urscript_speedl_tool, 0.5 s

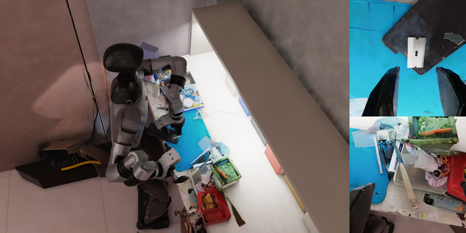R 27 1044 580, 72 59 37, 46 0 -89, 81. L 11 1149 826, -1 100 2, -38 -3 92, 32. Camera 1196, 0 78 62, 100 0 0

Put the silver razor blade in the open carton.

speedl(in_tool([0.000, 0.000, 0.000, 0.00, 0.00, 0.00]), a=5) # right
rq_move(0) # right
speedl(in_tool([0.001, -0.003, 0.021, 0.00, 0.00, 0.00]), a=5) # left
rq_move(155) # left
